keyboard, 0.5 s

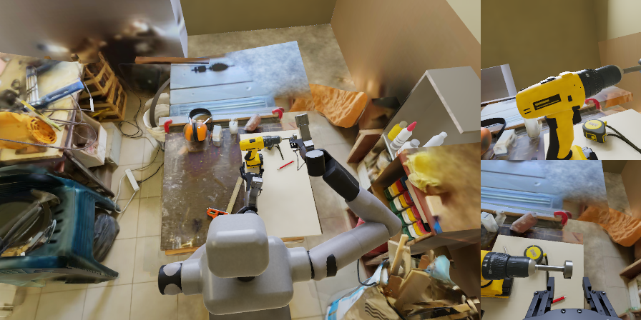R 220 990 649, -6 62 78, 98 -9 15, 37. L 25 1136 595, 5 6 100, 98 17 -6, 70. Camera 1260, -2 87 48, 100 3 0

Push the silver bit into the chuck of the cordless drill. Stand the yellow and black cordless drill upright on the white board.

esc
